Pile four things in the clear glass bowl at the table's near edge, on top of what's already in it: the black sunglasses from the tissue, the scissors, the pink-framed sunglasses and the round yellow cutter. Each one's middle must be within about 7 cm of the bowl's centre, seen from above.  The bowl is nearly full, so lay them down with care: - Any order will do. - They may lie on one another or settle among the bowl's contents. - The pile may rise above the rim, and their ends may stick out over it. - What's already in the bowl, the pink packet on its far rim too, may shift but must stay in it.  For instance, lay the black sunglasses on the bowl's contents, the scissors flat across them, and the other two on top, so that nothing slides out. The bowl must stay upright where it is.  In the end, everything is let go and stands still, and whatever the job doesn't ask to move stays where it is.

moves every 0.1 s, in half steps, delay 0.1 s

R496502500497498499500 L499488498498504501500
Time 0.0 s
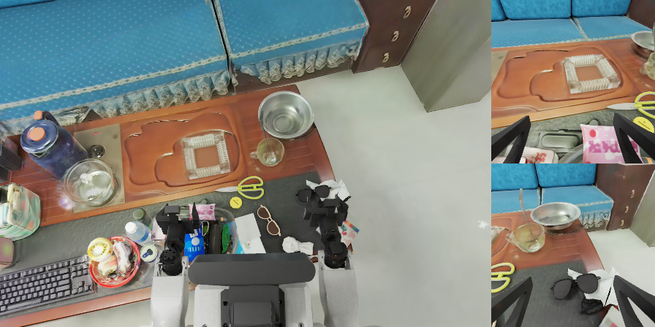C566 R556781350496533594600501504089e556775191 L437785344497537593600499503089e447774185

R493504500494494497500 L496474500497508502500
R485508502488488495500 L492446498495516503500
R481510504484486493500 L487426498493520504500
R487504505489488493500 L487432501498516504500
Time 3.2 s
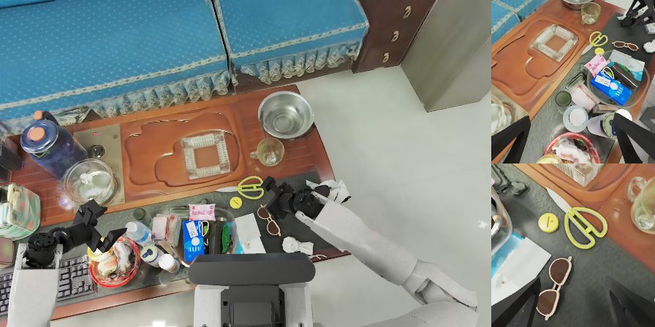C566 R513796352454581536561500579070e624751265 L399748320551568553573500431090e370738186

R416524530496410477500e465394700
R411526530496406477500e449394704
R410538531495404475500e433398705 Le510518506
R407546530495404475500e420404698 Le513520506
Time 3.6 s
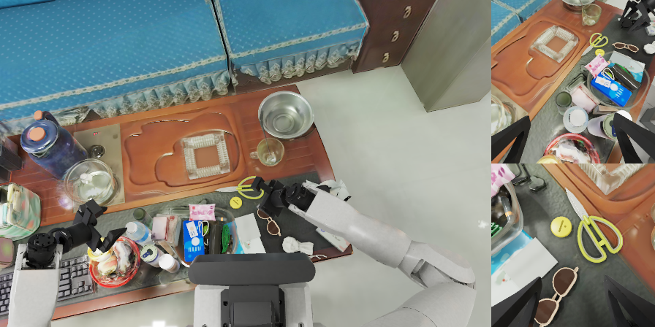C566 R506798353450583525545500589068e623746278 L399748320551567554573500432090e371739186

R422548529498412476500e421410679 L498496504
R435552531498420476500e420418661
R446552531500428477500e422428642
R458548531500440479500e428440620
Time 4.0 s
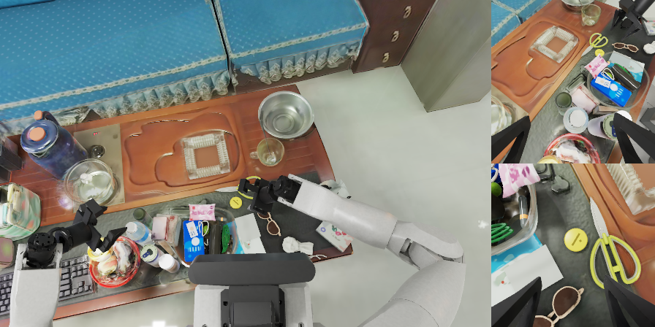C566 R495803353448585509519501598068e616740294 L399747321551567554573500431090e372741187

R469540530502452483500e437452596
R479528528502464487500e449464568
R487512526503480494500e470480540 Le509512504
R492502518503494498500 Le509514504
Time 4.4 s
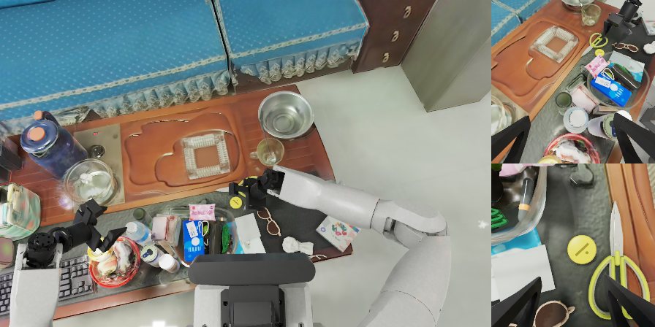C566 R489810355454589496493501600068e607734307 L399747320551567554573500431090e372741187

R496508505502496499500
R501518502501496497500
R501516502499496498500
R502508503
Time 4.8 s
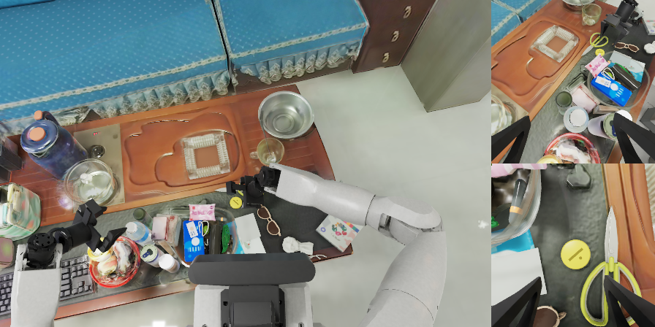C566 R488811357455589496491500600068e605733309 L399747320551567554573500432090e373742187

hold
R505500501
R506502503
R505502501
R505500501
R505500501
R505500501
R505502501
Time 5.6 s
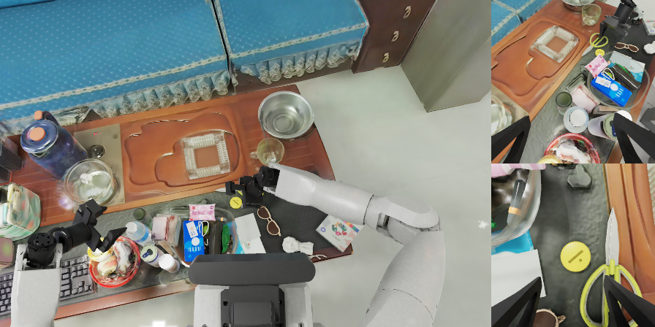C566 R488812357454589495490500599068e604734310 L399747321551567554573500432090e373742187

R505500501
R504500500
hold
R496508500
R487516501
R473532502
R459544496
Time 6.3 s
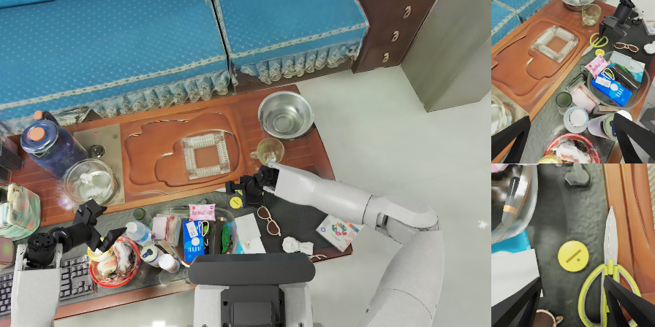C566 R487813358455589496490500599068e602734310 L399747321551567554573500432090e373742187

R464546493
R476542491
R491530496
R498524501e489520488
